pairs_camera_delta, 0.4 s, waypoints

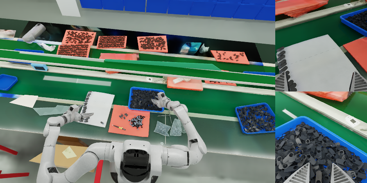R 153 68 1502, -39 -14 91, 83 -48 28, 38. L -422 153 1362, 39 -18 90, 83 50 -26, 119. Camera 1424, 3 -49 -87

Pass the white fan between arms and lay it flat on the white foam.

R: position x=+35 y=-23 z=+6 rotation rx=+2.8 ry=+3.4 rz=+10.3 grip=+71 | L: position x=+0 y=+0 z=+0
